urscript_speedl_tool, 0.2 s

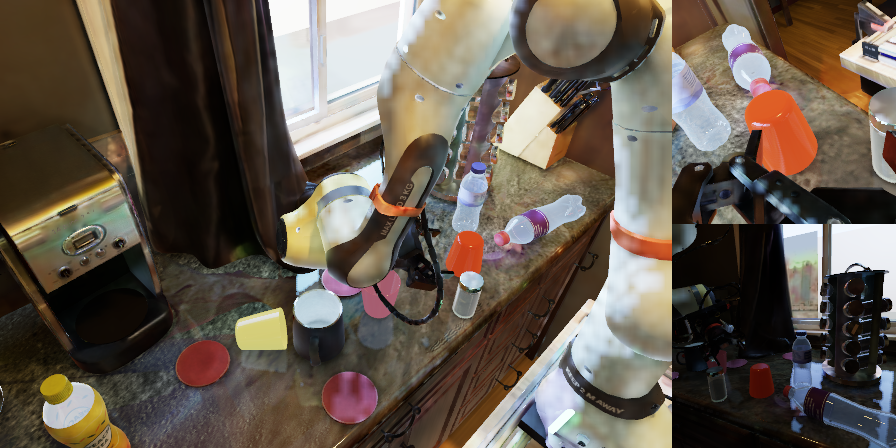R 212 643 639, 87 39 29, 18 31 -93, 88. Camera 749, 0 66 75, 100 0 0

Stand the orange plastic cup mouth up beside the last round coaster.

speedl(in_tool([-0.061, -0.061, 0.118, -0.30, -0.11, -0.67]), a=5)
rq_move(1)
